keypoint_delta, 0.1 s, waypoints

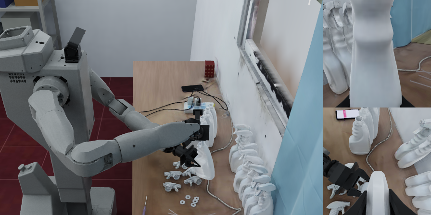R 176 1080 1358, 26 69 67, 96 -14 -23, 27. L 191 1263 1372, 75 0 -66, -65 9 -75, 36. Base. Camera 1404, 0 56 83, 100 0 0

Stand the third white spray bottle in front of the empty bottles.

R505491503524495495472501509 L504499505523497528477503474 B500501500
